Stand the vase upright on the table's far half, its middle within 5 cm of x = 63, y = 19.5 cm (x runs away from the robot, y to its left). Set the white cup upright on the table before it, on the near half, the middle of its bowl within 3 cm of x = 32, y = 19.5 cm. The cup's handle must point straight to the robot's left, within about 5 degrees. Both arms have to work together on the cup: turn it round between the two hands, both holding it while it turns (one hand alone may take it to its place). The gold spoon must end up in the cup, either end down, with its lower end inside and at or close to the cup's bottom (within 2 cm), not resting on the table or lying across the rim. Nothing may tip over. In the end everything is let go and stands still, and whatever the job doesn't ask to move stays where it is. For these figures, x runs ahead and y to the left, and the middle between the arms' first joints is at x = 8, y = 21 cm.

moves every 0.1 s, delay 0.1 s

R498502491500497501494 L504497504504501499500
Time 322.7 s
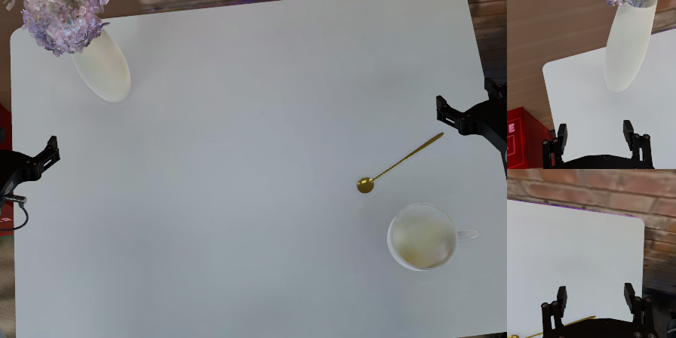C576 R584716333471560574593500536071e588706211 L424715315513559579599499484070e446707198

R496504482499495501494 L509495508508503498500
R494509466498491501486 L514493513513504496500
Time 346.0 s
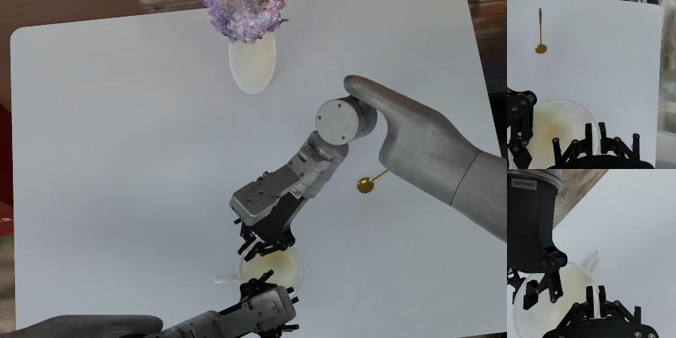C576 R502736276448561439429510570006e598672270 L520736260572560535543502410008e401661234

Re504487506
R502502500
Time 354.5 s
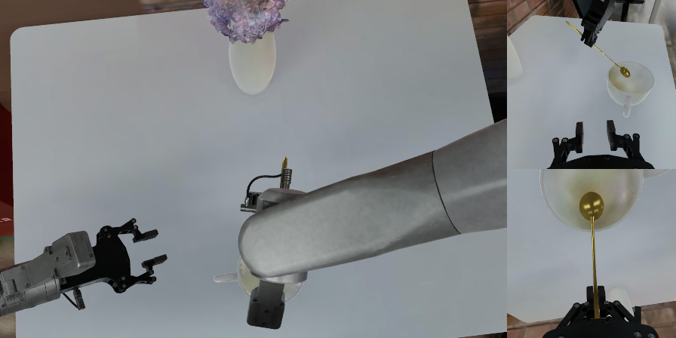C576 R515718294504594534401500511005e580614283 L472718276583544534538500407030e388640200

R495512486510495499495e467496501
R496515482508496498495e465499501
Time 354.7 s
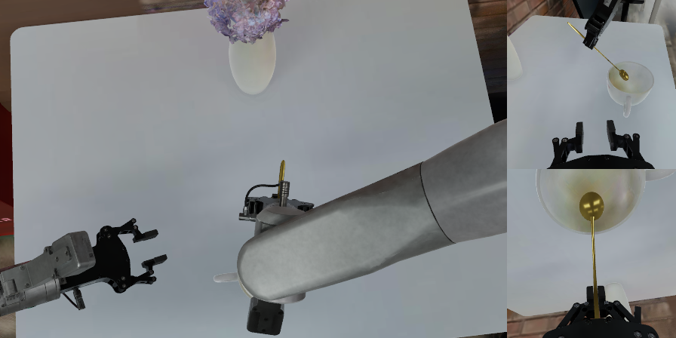C576 R514719292503591541400499509005e576613283 L472718276583544534538500407030e388640200

R498514485507497498495
R498515486506498499495
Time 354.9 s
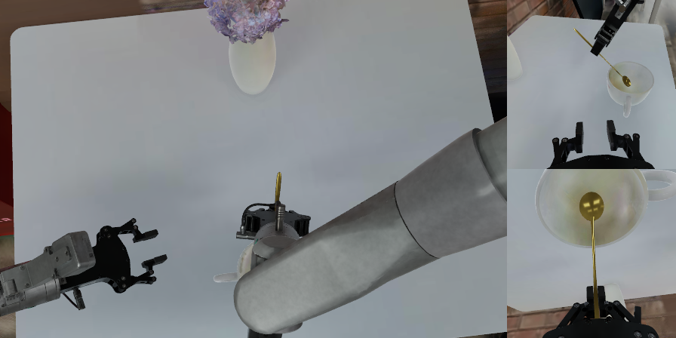C576 R513722289503588548400500507005e568614283 L472718276583544534538500407030e388640200

R499516485505499499495
R499510490
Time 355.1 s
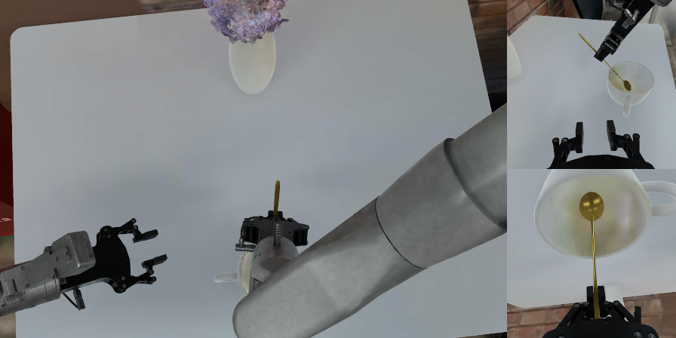C576 R513725288503586551400500507005e564615283 L472718276583544534538500407030e388640200

R500505494
R500501498
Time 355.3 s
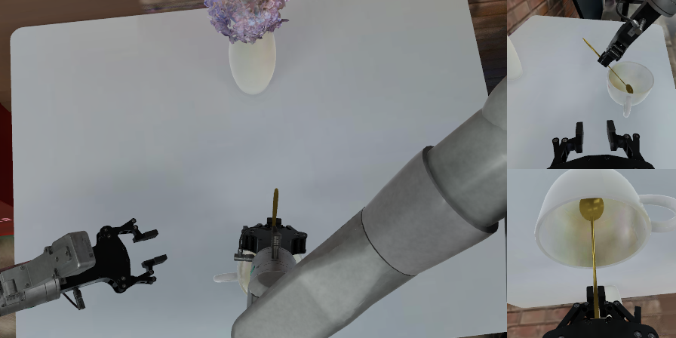C576 R513726286504586552400500506005e561616283 L472718276583544534538500407030e388640200

hold
hold
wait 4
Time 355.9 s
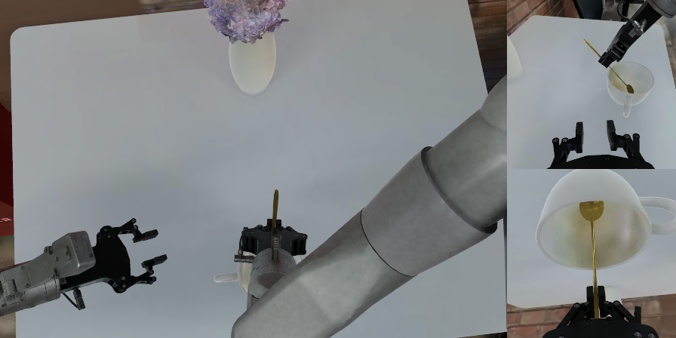C576 R513726285504586552400501506005e561617283 L472718276583544534538500407030e388640200

R500500500500500500514
R500500500500500500514
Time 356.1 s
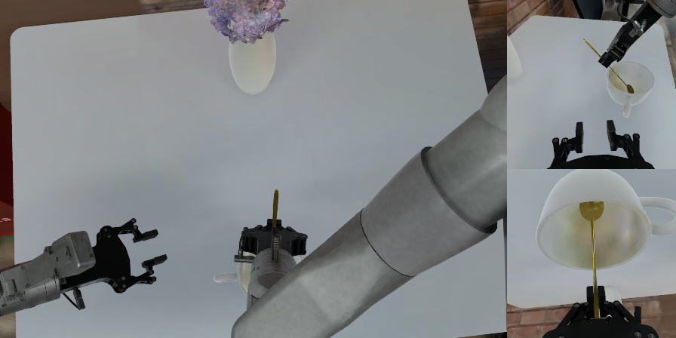C576 R513726285504586552400501506006e561617283 L472718276583544534538500407030e388640200

R500500500500500500512
hold
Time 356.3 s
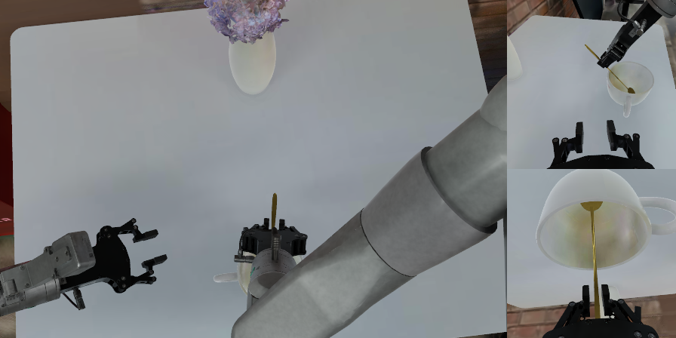C576 R513726285504586552400501506018e561617283 L472718276583544534538500407030e388640200

hold
hold
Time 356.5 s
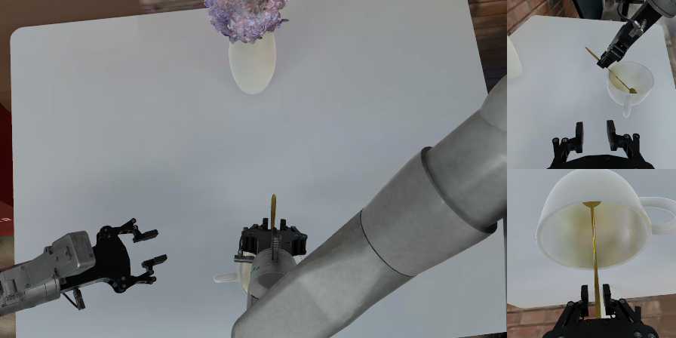C576 R513726285504586552400501506018e561617283 L472718276583544534538500407030e388640200

hold
R500490498
R500480495
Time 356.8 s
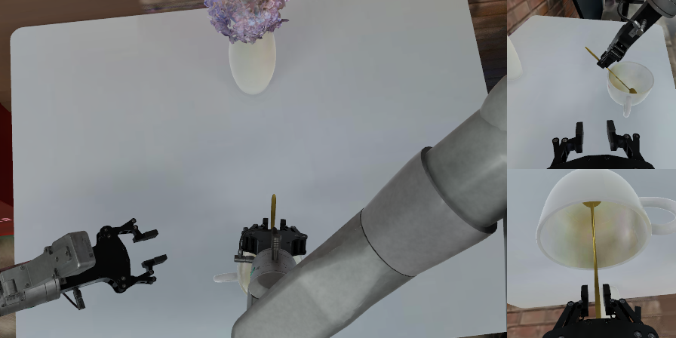C576 R513726285504586551400501506018e561616283 L472718276583544534538500407030e388640200

R510476501496505503506
R520479508492510505506
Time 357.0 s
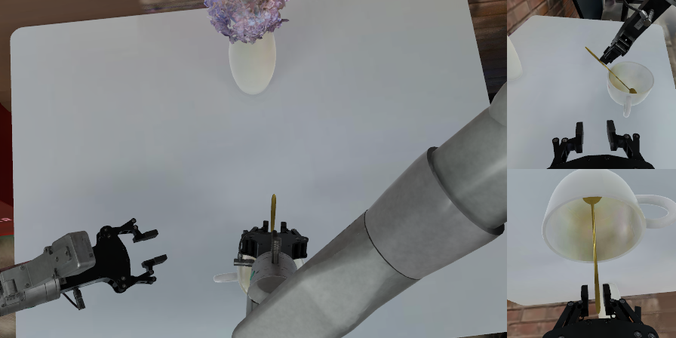C576 R513722284504586550400501507019e564614283 L472718276583544534538500407030e388640200

R531484517488516508512
R537488521486519510510
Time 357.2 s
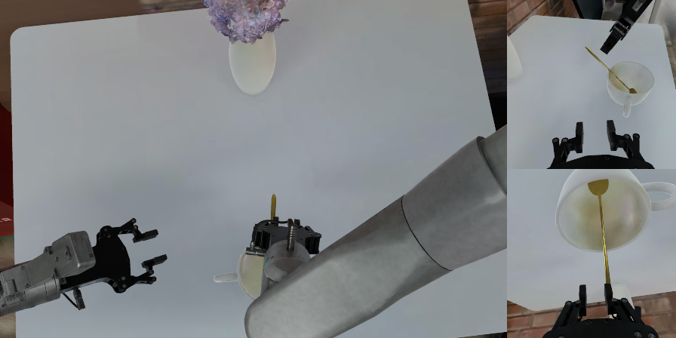C576 R518719285504590543401498514024e575612282 L472718276583544534538500407030e388640200

R539490522486520509514
R537490521487519509509e564502476
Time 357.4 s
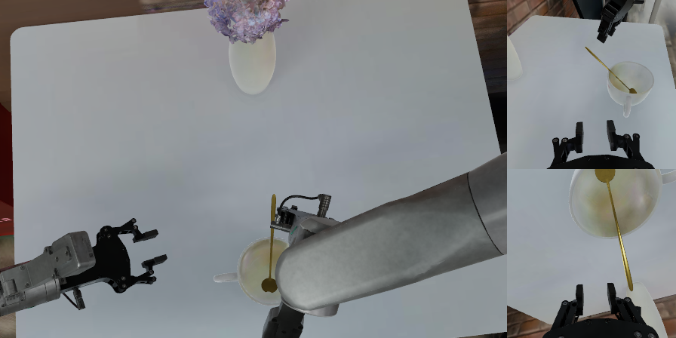C576 R526717288504594533404494527032e590612279 L472718276583544534538500407030e388640200

R527492518491515507509
R520494516495511505505
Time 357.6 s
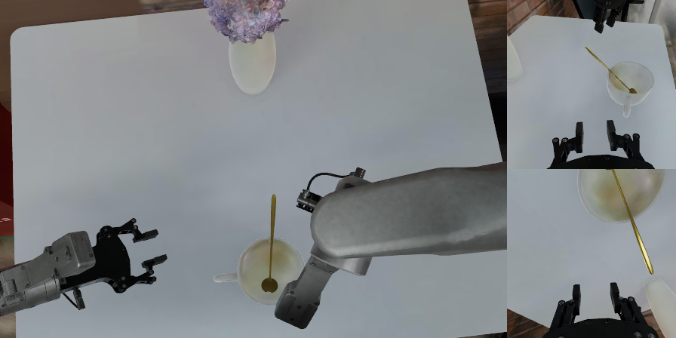C576 R532715291502597524408492538038e602613275 L472718276583544534538500407030e388640200

R510497508497505502500
R504498504
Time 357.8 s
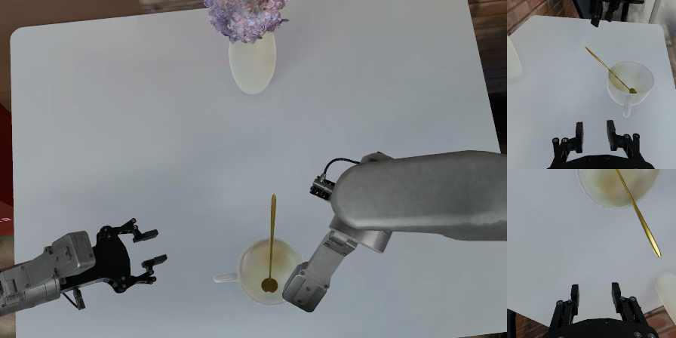C576 R536714294500598520411491544041e607613273 L472718276583544534538500407030e388640200

hold
hold
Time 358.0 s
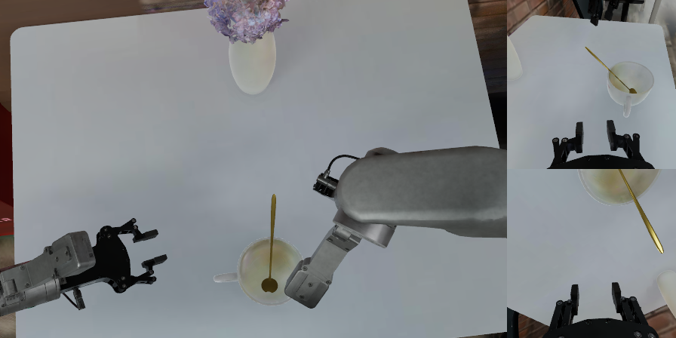C576 R536714294500598520411491544041e607613272 L472718276583544534538500407030e388640200

hold
hold
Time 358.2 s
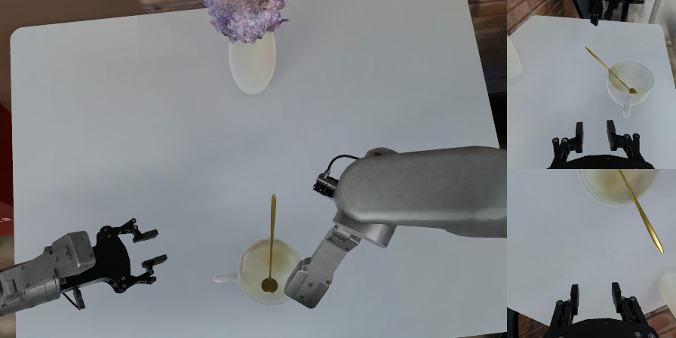C576 R536714294500598520411491545041e607613272 L472718276583544534538500407030e388640200

hold
hold
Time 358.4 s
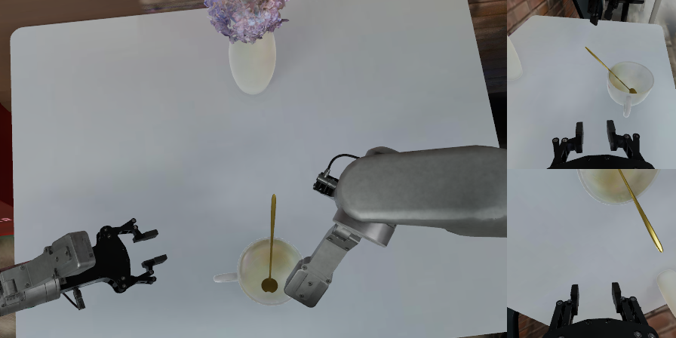C576 R536714294500598520411491545041e607613272 L472718276583544534538500407030e388640200

hold
hold
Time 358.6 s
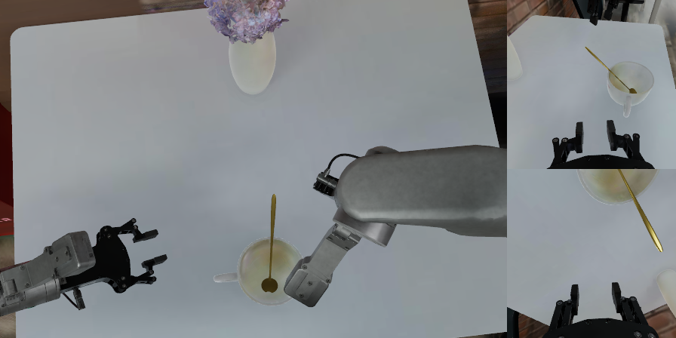C576 R536714294500598520411491545041e607613272 L472718276583544534538500407030e388640200

hold
hold
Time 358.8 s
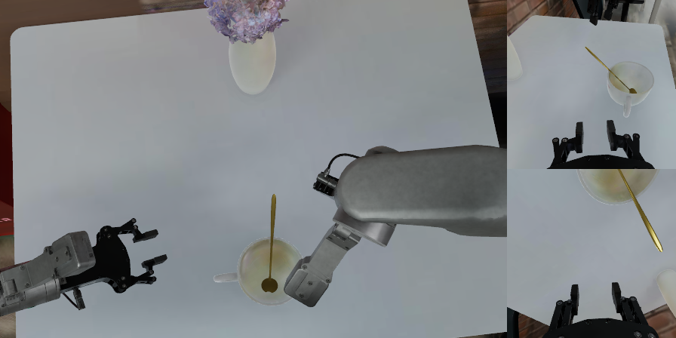C576 R536714294500598520411491545041e607613272 L472718276583544534538500407030e388640200

hold
hold
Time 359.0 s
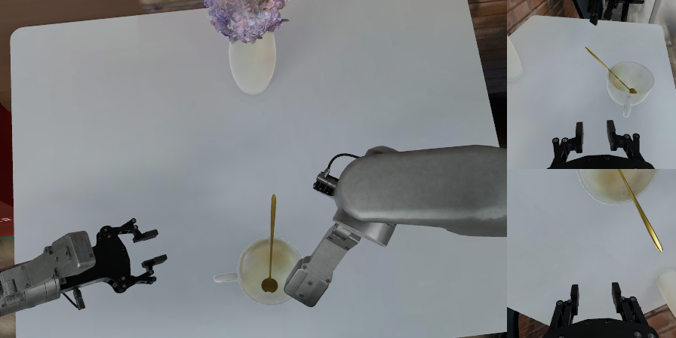C576 R536714294500598520411491545041e607613272 L472718276583544534538500407030e388640200

hold
hold
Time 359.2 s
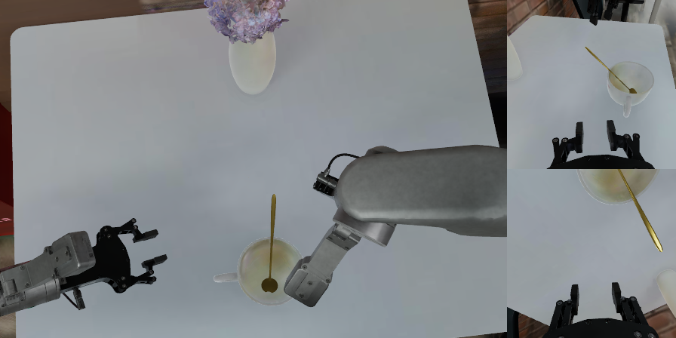C576 R536714294500598520411491545041e607613272 L472718276583544534538500407030e388640200

done
